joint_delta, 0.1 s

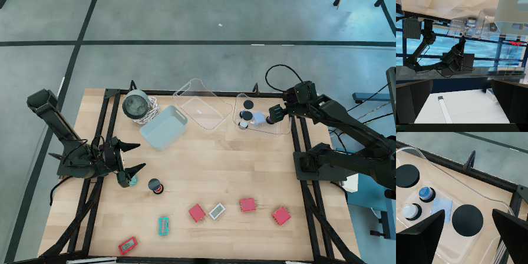R joints -55 53 35 -34 5 7, 226 -333 136, 56 26 -78, 42 -91 -1, 60. L joints -49 32 4 14 -72 -20, -18 235 178, 37 -93 -8, 92 38 -12, 80. Camera -264 23 935, 41 0 -91, 2 -100 1

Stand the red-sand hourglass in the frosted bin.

R500500500500500500501 L535548560416602498500
